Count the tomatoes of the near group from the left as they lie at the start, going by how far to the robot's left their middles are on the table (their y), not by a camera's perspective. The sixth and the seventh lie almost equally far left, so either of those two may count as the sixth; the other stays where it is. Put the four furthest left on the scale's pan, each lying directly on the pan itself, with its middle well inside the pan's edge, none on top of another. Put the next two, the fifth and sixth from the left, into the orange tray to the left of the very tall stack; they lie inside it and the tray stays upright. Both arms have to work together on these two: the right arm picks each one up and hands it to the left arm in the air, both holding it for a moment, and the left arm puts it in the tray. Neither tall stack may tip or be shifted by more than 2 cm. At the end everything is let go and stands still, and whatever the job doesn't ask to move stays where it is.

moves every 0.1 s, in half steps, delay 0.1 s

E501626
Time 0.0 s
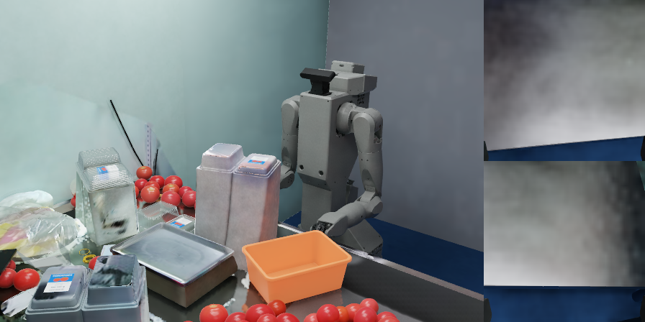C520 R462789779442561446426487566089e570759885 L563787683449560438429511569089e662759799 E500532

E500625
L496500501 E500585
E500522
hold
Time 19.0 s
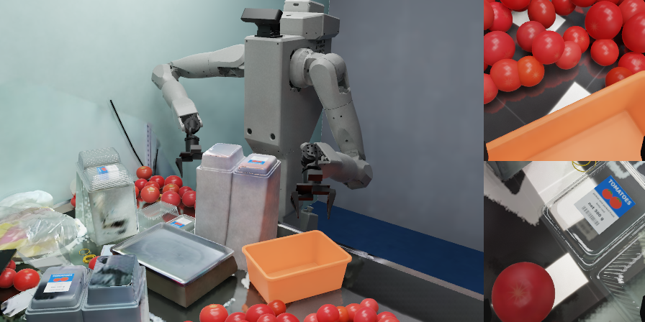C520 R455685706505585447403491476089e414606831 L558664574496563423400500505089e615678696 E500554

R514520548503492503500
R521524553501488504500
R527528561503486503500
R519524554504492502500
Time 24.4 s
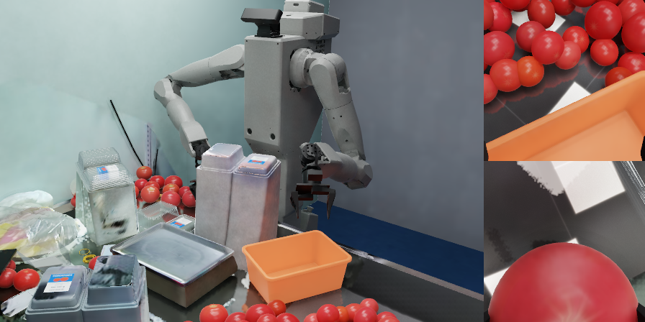C520 R466712710509588453408489462065e417621824 L558664574496563423400500505089e615678696 E500554

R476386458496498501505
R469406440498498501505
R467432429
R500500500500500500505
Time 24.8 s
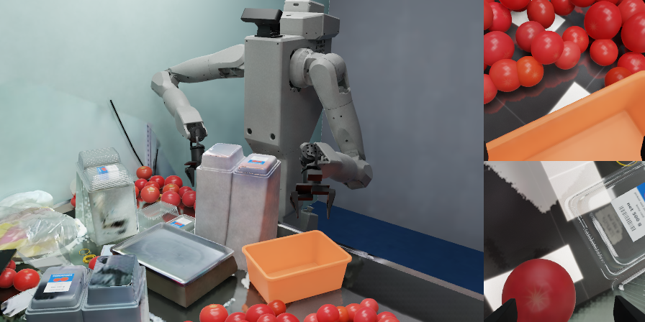C520 R461692702508587451409487461056e414614825 L558664574496563423400500506089e615678696 E500554

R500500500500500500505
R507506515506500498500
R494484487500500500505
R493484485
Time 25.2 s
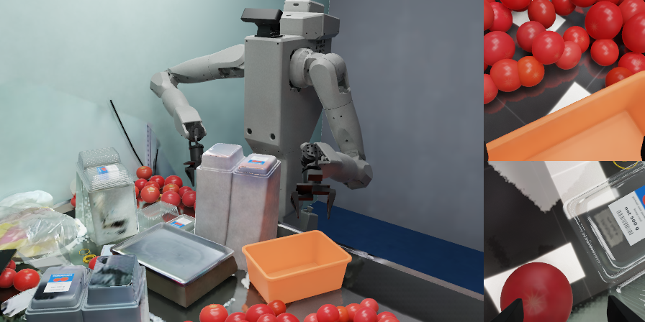C520 R460691701508588452409488461049e413614823 L558664574496563423400500505089e615678696 E500554

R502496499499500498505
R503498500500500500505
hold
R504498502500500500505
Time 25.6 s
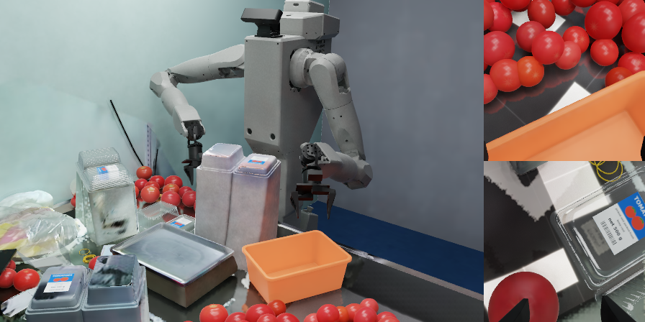C520 R459690699508587450409486461042e413614822 L558664574496563423400500505089e615678696 E500554

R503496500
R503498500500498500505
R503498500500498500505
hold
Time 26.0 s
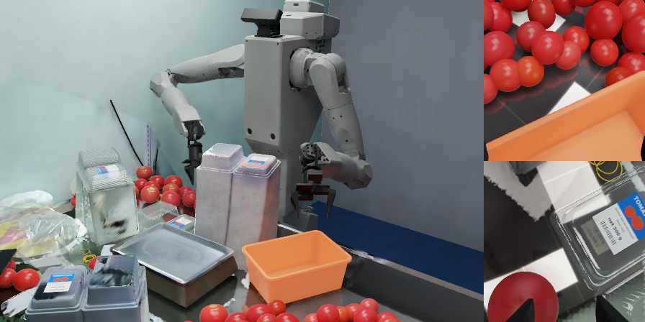C520 R459690699508587450409486461035e413614822 L558664574496563423400500505089e615678696 E500554

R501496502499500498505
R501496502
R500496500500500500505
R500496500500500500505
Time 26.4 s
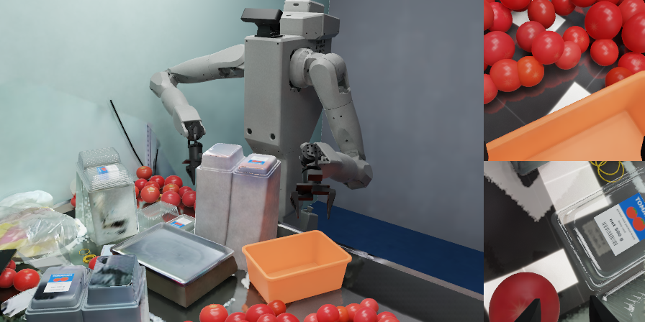C520 R460690699508586450409486461028e413614822 L558664574496563423400500505089e615678696 E500554

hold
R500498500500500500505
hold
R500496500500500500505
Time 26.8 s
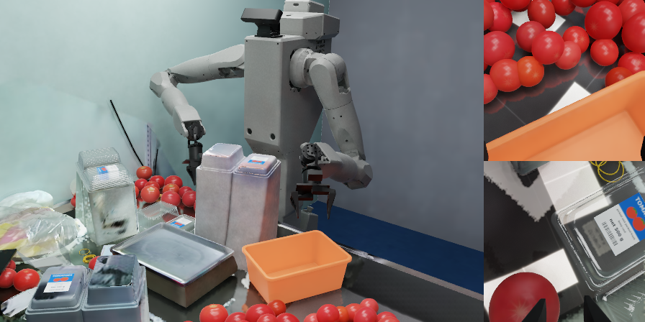C520 R460690699508586450409486461022e413614822 L558664574496563423400500505089e615678696 E500554

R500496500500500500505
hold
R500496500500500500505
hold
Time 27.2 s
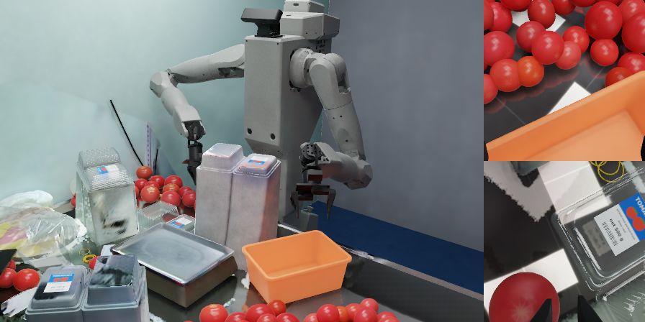C520 R460690699508586450409486461014e413614822 L558664574496563423400500505089e615678696 E500554

R501498502500500500505
R500498500500500500505
hold
R500496500500500500505
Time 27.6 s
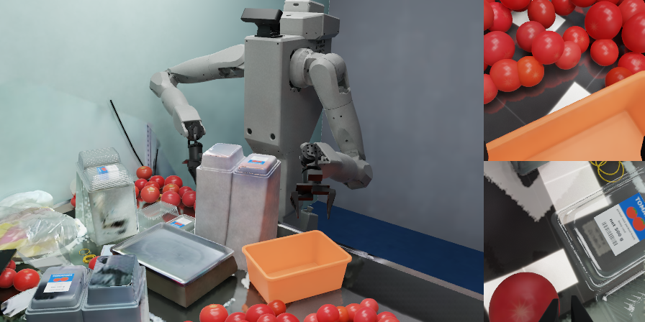C520 R460690699508586450409486461008e413614822 L558664574496563423400500505089e615678696 E500554

hold
R500498500500500500505
R500498500500500500505
hold
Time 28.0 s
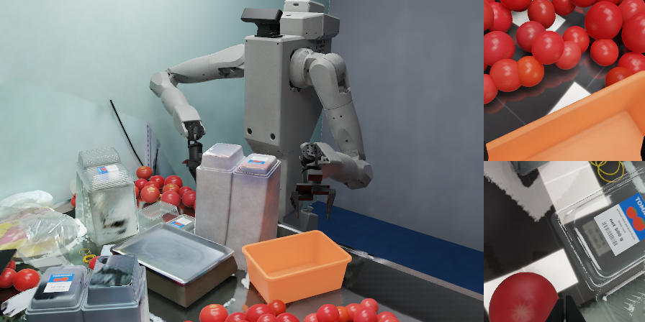C520 R460690699508586450409486461001e413614822 L558664574496563423400500505089e615678696 E500554

R500496500500500500505
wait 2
R497502531500492500540
R494506559502484499540
R484508581503484500540
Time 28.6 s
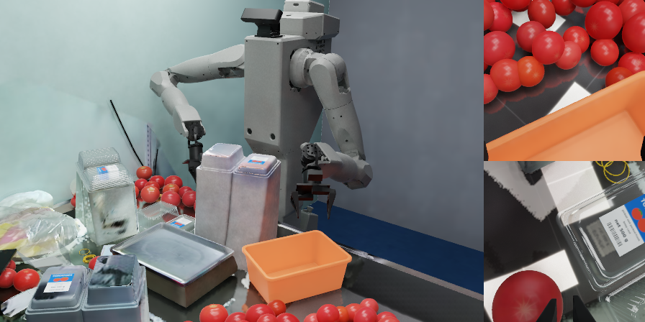C520 R461691702511586451411487457020e413612824 L559664574496563423400500505089e615678696 E500554

R476506577501484502540
R482504572498480501540
R485506567501482502532
R487502547501488502516
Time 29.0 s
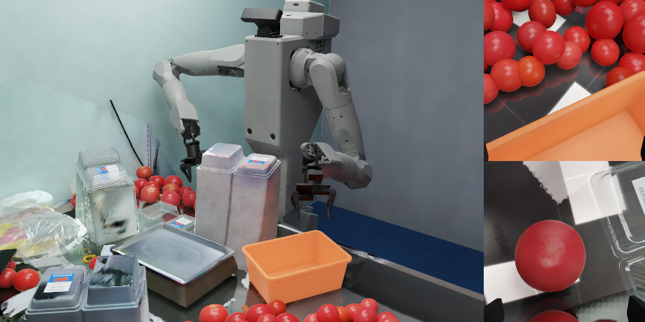C520 R459693717518587453417488445079e415602835 L559664574496563423400500505089e615678696 E500554

R497514515500494500506
R506524495500496500500
R511530488500494500500
R510524490
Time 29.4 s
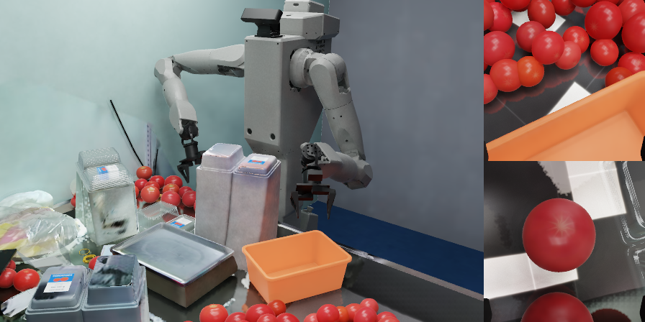C520 R458696720519587455420487441089e416600838 L558664574496563423400500505089e615678696 E500554

R506518492
R506516495500498500500
R505516496
R505514496500496500500
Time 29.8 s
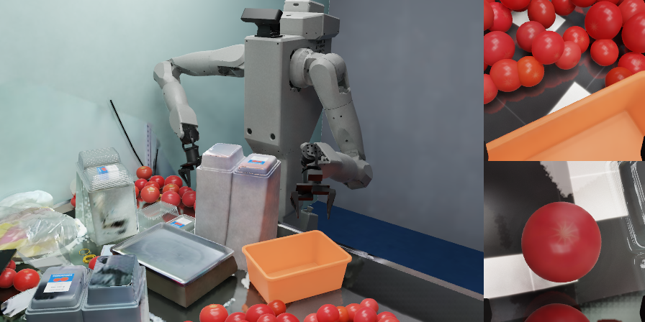C520 R459700719520587455421487440089e416603835 L558664574496563423400500505089e615678696 E500554

R505514496
R505512496
R504506499
hold
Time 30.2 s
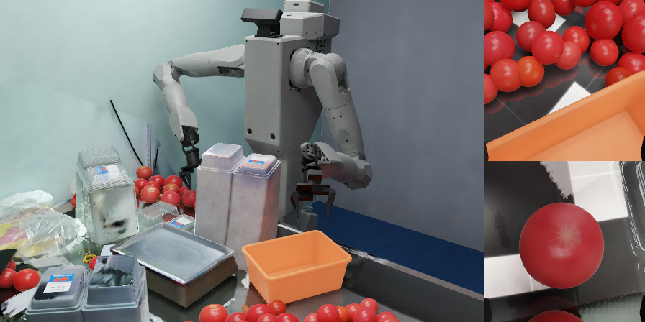C520 R459702718521587455422487439089e415605834 L558664574496563423400500505089e615678696 E500554

hold
hold
R507524486
R515550472
R521552469
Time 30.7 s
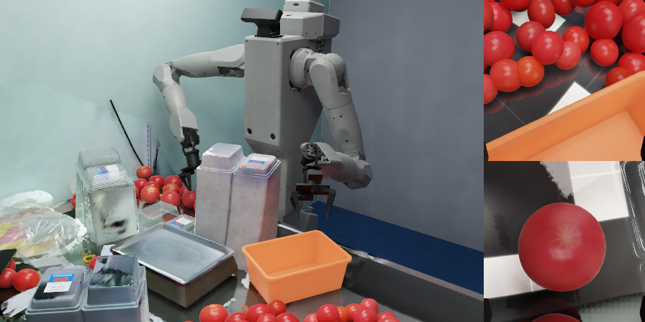C520 R459705717520587455422486439089e415607832 L558664574496563423400500505089e615678696 E500554

R525544471
R516536476
R507534481
R508528485e510530487
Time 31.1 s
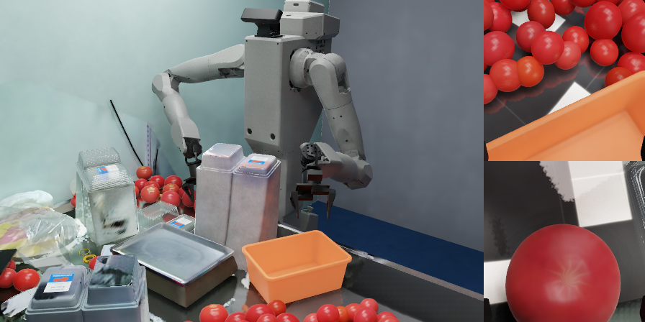C520 R462714712521587455422487438089e415616825 L558664574496563423400500505089e615678696 E500554

R510520487e511528491
R512520495
R513520503
R506514495
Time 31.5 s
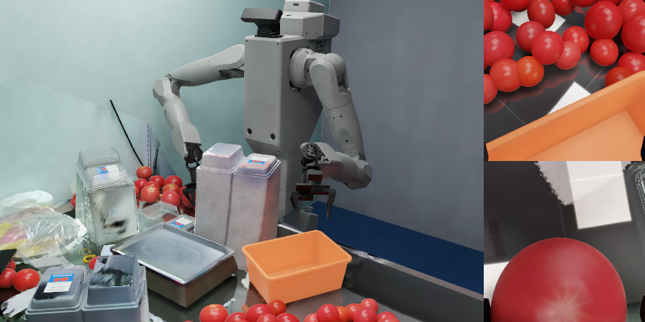C520 R464718709521587454422486439089e416620823 L558664574496563423400500505089e615678696 E500554

R505512493
R505512493
R506510495
R503506497502500499495
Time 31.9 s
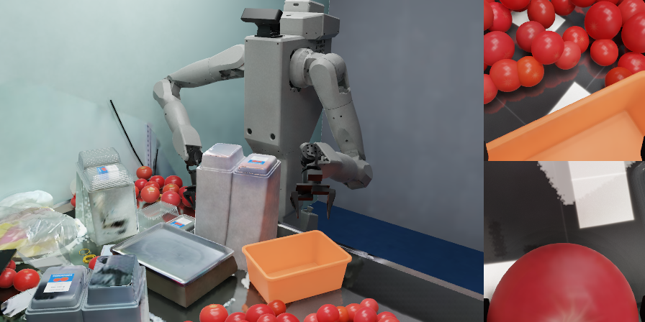C520 R464721708521587455422487438089e417622822 L558664574496563423400500505089e615678696 E500554

R503502497500500500495
R500500500500500500490
R500498500500500500490
R500498500500500500490
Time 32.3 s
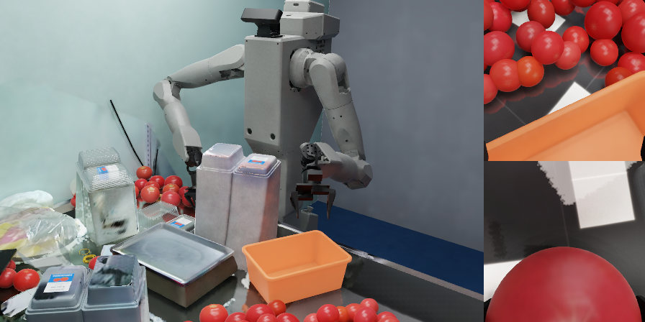C520 R465721708521587455422487438078e417623821 L558664574496563423400500505089e615678696 E500554

R500498500500500500490
R500498500500500500490
R500498500500500500490
R500498500500500500490
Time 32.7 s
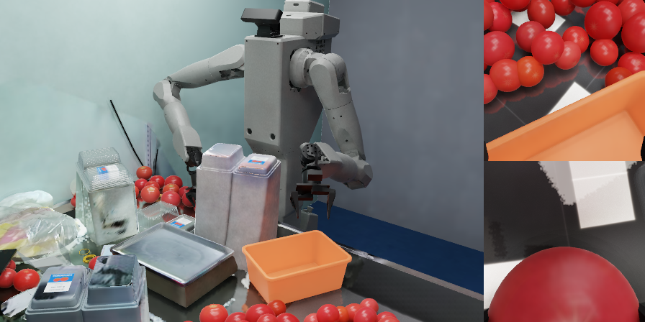C520 R465721708521587455422487438067e417623821 L558664574496563423400500505089e615678696 E500554

R500498500500500500495
R500498500500500500495
R500498500500500500495
R500498500500500500505
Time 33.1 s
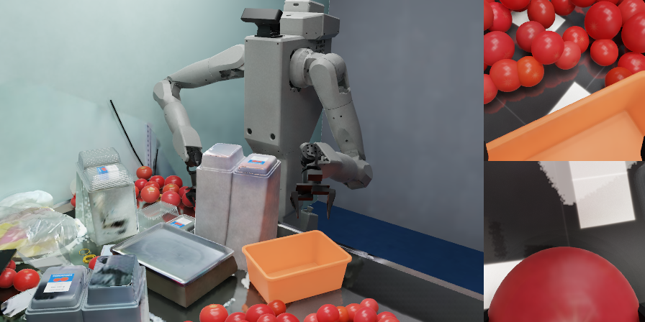C520 R465721708521587455422487438067e417622821 L558664574496563423400500505089e615678696 E500554

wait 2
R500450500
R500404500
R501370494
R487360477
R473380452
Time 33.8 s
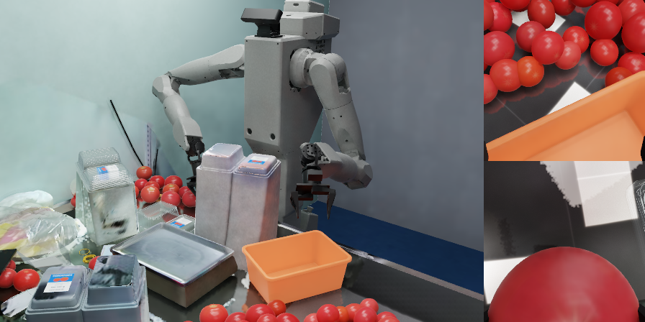C520 R466707708522587457422489438066e415617824 L558664574496563423400500505089e615678696 E500554

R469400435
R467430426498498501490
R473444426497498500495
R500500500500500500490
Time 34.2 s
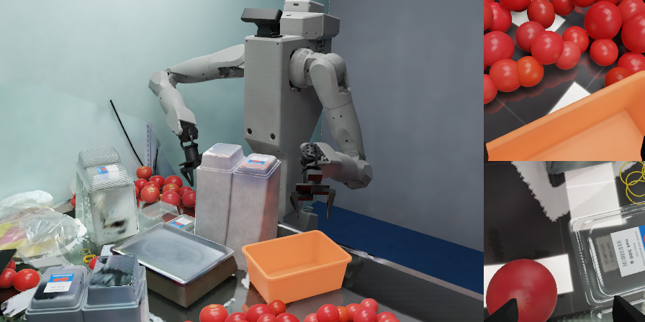C520 R460689697522587455423487438054e412613820 L558664574496563423400500506089e615678696 E500554

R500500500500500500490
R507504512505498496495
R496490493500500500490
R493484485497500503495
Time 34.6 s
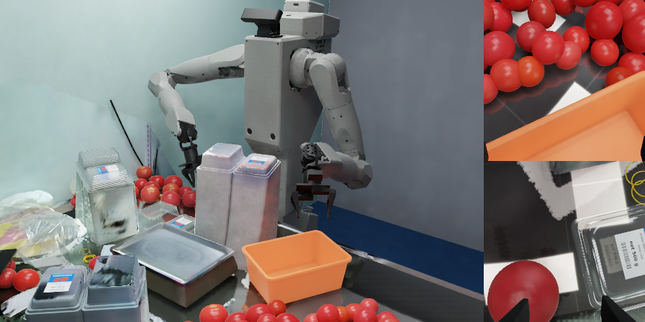C520 R460690697523587457423489437042e411614819 L558664574496563423400500505089e615678696 E500554

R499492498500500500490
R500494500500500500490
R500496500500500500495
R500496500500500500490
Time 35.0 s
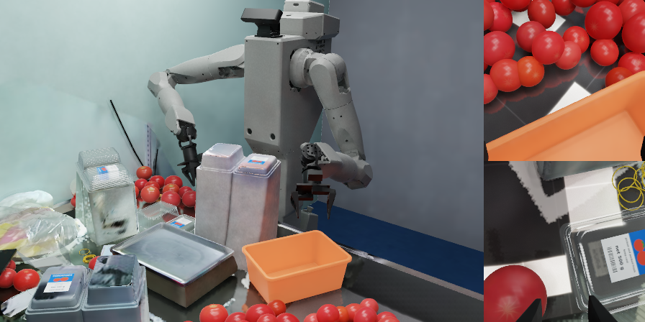C520 R459689695522587455423487437027e411614818 L558664574496563423400500505089e615678696 E500554

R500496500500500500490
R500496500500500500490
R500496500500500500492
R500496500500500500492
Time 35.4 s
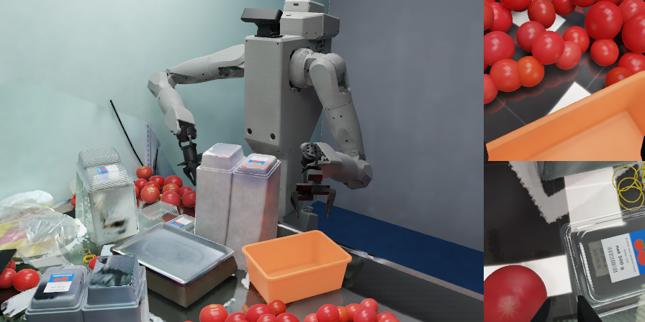C520 R459689695522587456423488437013e411614818 L558664574496563423400500505089e615678696 E500554

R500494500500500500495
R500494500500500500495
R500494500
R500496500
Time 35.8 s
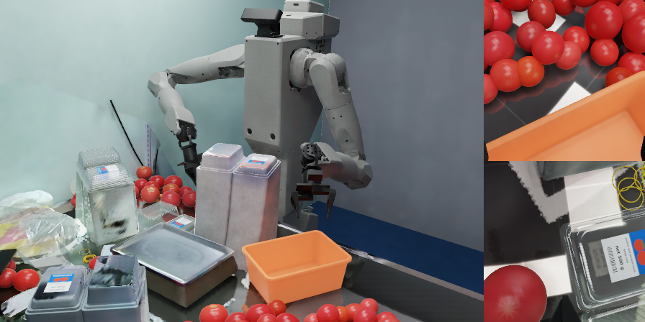C520 R459689695522587456423487437000e411614818 L558664574496563423400500505089e615678696 E500554

R500496500
R495502528502500496540
R489506559505498493540
R478512580506498492540
R483510555505500496540
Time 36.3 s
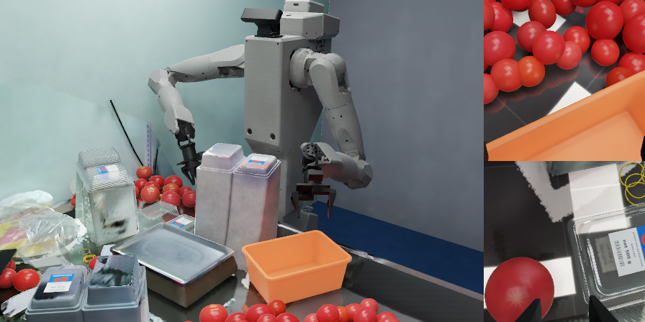C520 R458689700525586457424490436035e412611822 L559664574496563423400500505089e615678696 E500554

R486510553505500496540
R494510559505496493534
R491510567506496492517
R483510555505500496506
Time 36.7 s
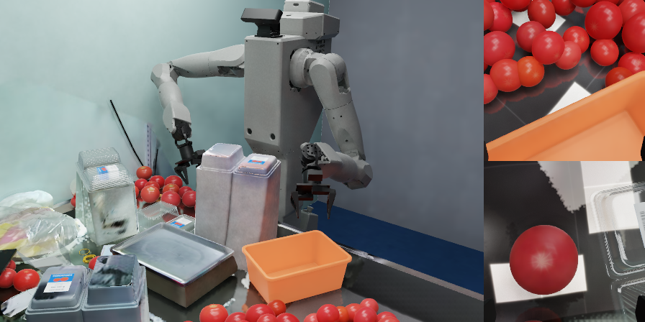C520 R457691709529586459424494435084e413605830 L558664574496563423400500505089e615678696 E500554

R498518520
R508528501502498499500
R516532494
R514526491502498496500
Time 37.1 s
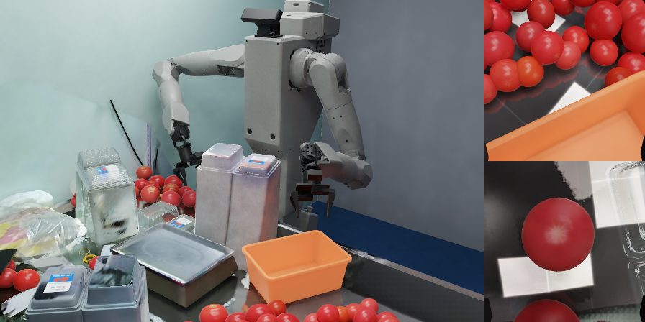C520 R455696716531587461425498434089e415603833 L558664574496563423400500506089e615678696 E500554

R509518495
R506516498
R509514498
R509516498
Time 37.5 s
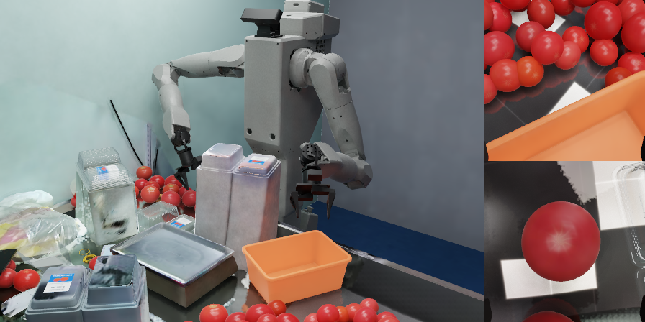C520 R457699715533587462425499434089e414606831 L558664574496563423400500506089e615678696 E500554

R507514496
R506512498
R504506499
hold
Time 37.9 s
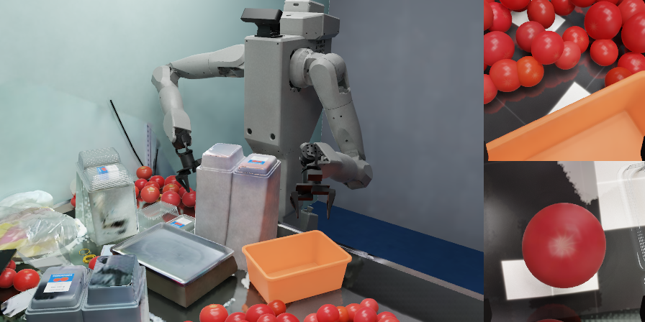C520 R458702715533587462425500434089e414608830 L558664574496563423400500506089e615678696 E500554

hold
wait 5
R510522487
R521548475
R530554473
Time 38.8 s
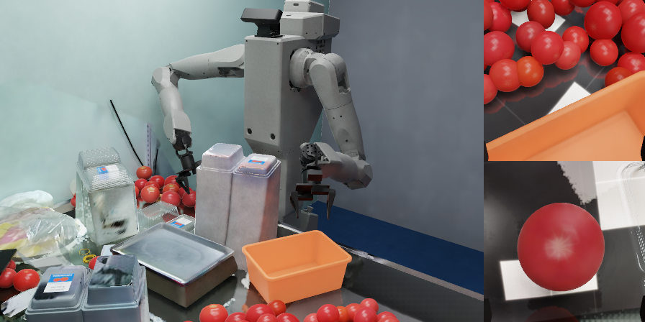C520 R458705713532587462425499434089e414610828 L558664574496563423400500506089e615678696 E500554

R533546478
R522538479
R513534484
R513528487
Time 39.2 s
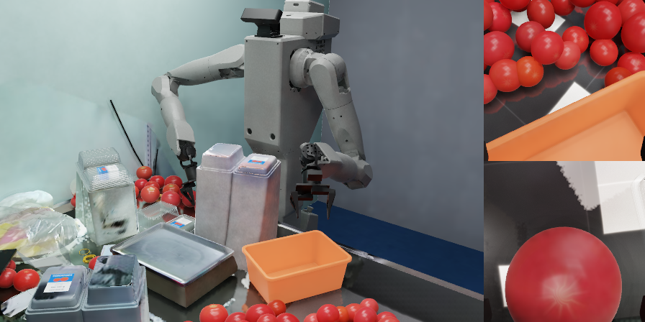C520 R463714708533587462425499434089e415619822 L558664574496563423400500506089e615678696 E500554

R514522491
R512516493
R508512494
R505510493
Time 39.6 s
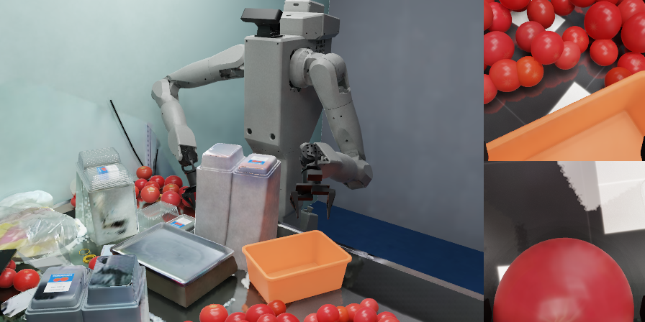C520 R465719707533587462425500434089e415622819 L558664574496563423400500506089e615678696 E500554

R505510493
R506510495
R507510496
R504504499502500499490
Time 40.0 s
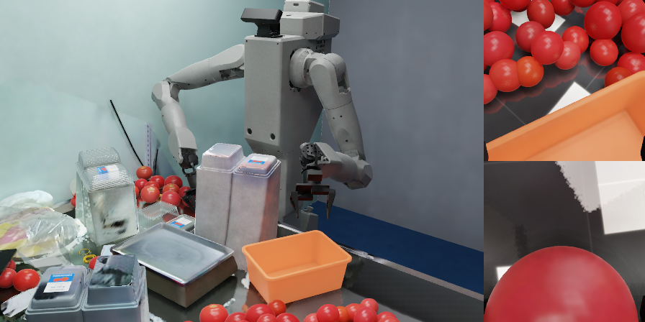C520 R466721706533587462425500434089e416624817 L558664574496563423400500506089e615678696 E500554

R503500500502500499490
R500498500500500500481
R500498500500500500481
R500496500500500500481
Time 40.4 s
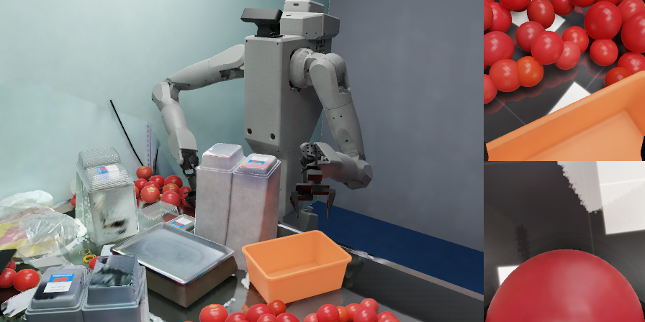C520 R466722706533587463425500434070e416625817 L558664574496563423400500506089e615678696 E500554

R499496498500500500481
R500496500500500500481
R500496500500500500490
R500496500500500500490
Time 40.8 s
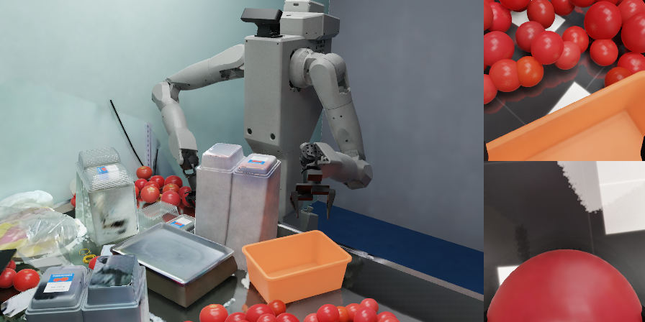C520 R466722705533587463425500434067e416625817 L558664574496563423400500506089e615678696 E500554

R500496500500500500490
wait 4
R498486501
R498476501
R502478499
R502486499
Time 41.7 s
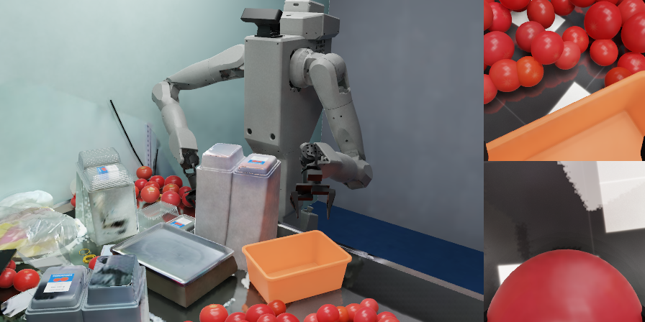C520 R466722706533587463425500434067e416624817 L558664574496563423400500506089e615678696 E500554

R501490494
R501490494
R502490496
R502492496
R502492496
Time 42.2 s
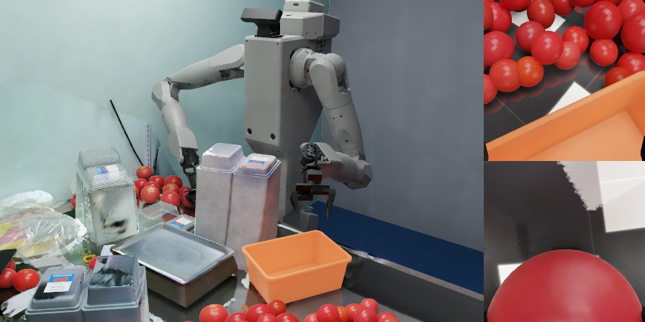C520 R466721706533587463425500434067e415624817 L558664574496563423400500506089e615678696 E500554

R502494496
R500494497
R502478499
R502464499
R500440497
R496428495
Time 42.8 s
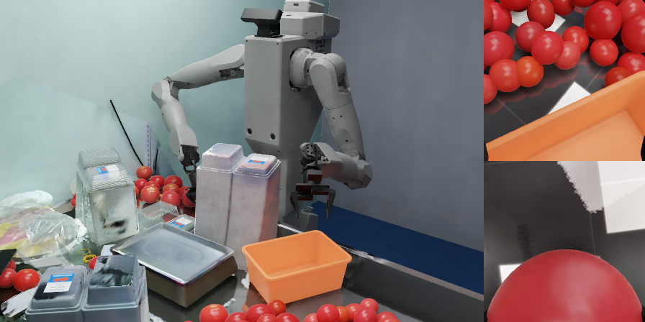C520 R467717706533587463425501434067e415622818 L558664574496563423400500506089e615678696 E500554

R496408495
R496396495497502500490
R487396472
R473402449498504501490
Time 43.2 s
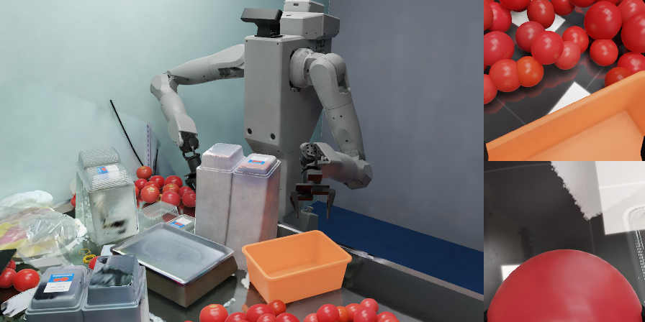C520 R467700705533587463425501434067e413616820 L558664574496563423400500506089e615678696 E500554

R464416418497506500490
R462426401494504499490
R472446409496502498490
R472462422497504500490
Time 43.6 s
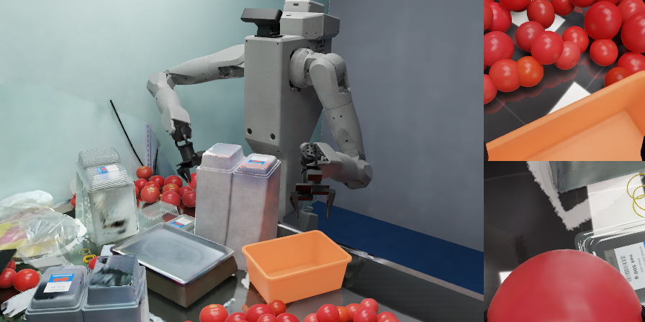C520 R460686691532586461422501437067e410615814 L558664574496563423400500506089e615678696 E500554

R474466431
R484478456
R482478450497502500490
R477478444
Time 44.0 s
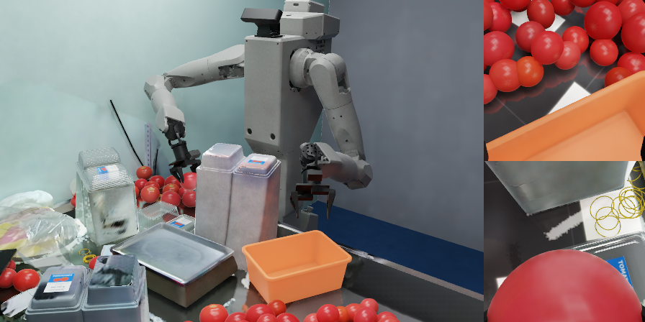C520 R455681681532586460421500438067e408616805 L558664574496563423400500506089e615678696 E500554

R465474430498506501490
R478474445
R481478448
R479484447500502497490
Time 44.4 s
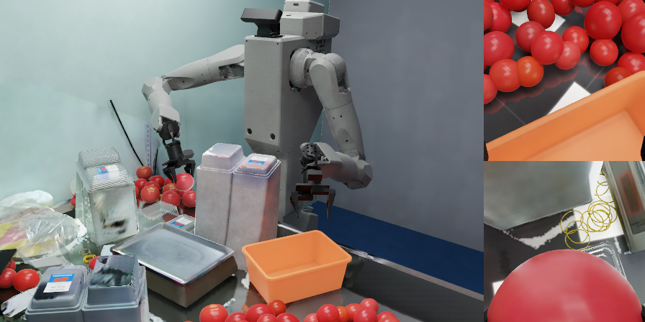C520 R451677670530586458420499440067e407618797 L558664574496563423400500506089e615678696 E500554

R463482427
R475478445e491484458
R479480447496502498490e491482458
R477480441
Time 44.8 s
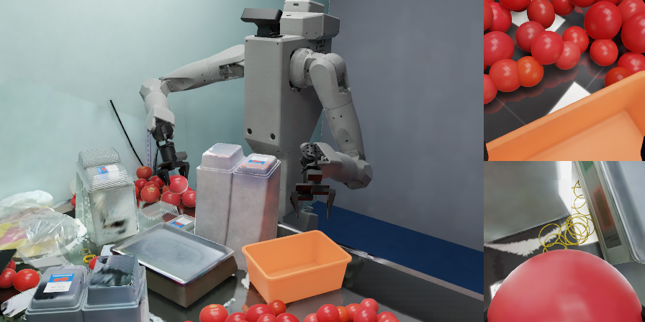C520 R446676660531585458419501442067e406618788 L558664574496563423400500506089e615678696 E500554

R454484426498506501490
R472482445
R482482447497502500490
R481488443497502497490
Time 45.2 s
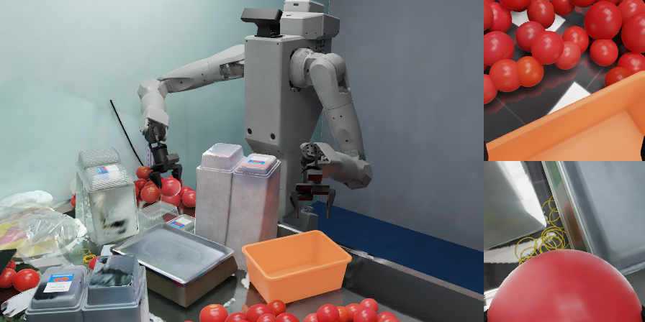C520 R440674650530585457417501444067e406617780 L558664574496563423400500506089e615678696 E500554

R463490427497506500490
R477488447e497480456
R485486445e499480452
R486484433497502500490
